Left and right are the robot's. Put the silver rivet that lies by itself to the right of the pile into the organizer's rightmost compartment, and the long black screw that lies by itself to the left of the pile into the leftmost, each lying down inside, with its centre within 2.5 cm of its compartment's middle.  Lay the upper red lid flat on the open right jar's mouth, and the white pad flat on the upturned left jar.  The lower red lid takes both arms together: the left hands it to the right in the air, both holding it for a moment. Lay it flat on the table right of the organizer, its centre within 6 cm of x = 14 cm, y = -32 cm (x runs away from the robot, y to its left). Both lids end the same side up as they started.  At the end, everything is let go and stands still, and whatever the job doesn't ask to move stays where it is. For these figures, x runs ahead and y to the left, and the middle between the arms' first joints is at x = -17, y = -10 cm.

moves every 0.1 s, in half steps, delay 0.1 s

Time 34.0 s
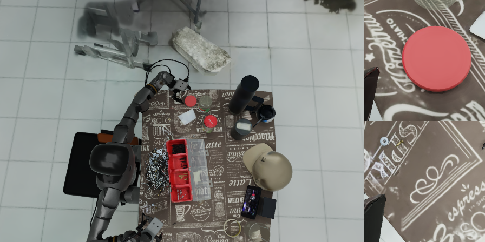C576 R462843210521594527578501437082e408801195 L501861372566566464453500412080e446819352

Le488498504
Le488498504
Le488498504
L507510493499488496500e459514509
L514524486497478494500e441524510
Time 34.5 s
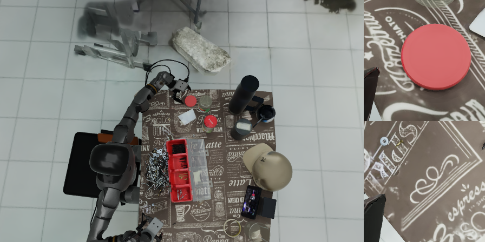C576 R462843210521594527578501437082e408801195 L501862373566567465453500412080e445820352

L526524475494478491500
L540514475494480487500
L528516487497486492500
L519518493497490496500
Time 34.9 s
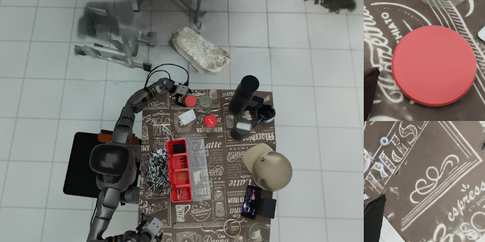C576 R462843210521594527578501437082e408801195 L504867369572564472464500407080e439824352

L514514498500494498500
L508516501
L502510502502500500474
L500506502502500500474
